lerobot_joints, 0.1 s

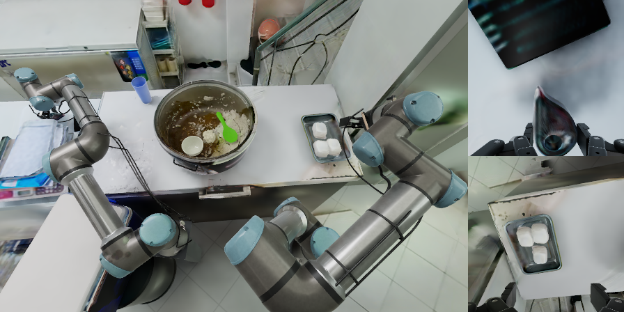R joints 45 -127 110 -94 -71 -41, 372 -366 431, 47 -1 -88, 1 100 0, 87. L joints 133 -17 17 -101 -78 -47, 571 1080 51, -1 27 -96, -100 -2 0, 54. Camera -141 33 1090, 47 2 -88, 8 -100 2
{"right_j1.pos": 44.8, "right_j2.pos": -126.6, "right_j3.pos": 109.7, "right_j4.pos": -94.2, "right_j5.pos": -70.8, "right_j6.pos": -40.8, "right_grip.pos": 100, "left_j1.pos": 132.5, "left_j2.pos": -16.7, "left_j3.pos": 17.5, "left_j4.pos": -101.1, "left_j5.pos": -78.3, "left_j6.pos": -47.4, "left_grip.pos": 62}

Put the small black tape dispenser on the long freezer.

{"right_j1.pos": 44.8, "right_j2.pos": -126.6, "right_j3.pos": 109.7, "right_j4.pos": -94.2, "right_j5.pos": -70.8, "right_j6.pos": -40.8, "right_grip.pos": 100, "left_j1.pos": 132.4, "left_j2.pos": -17.1, "left_j3.pos": 17.7, "left_j4.pos": -101.3, "left_j5.pos": -78.2, "left_j6.pos": -47.4, "left_grip.pos": 15}
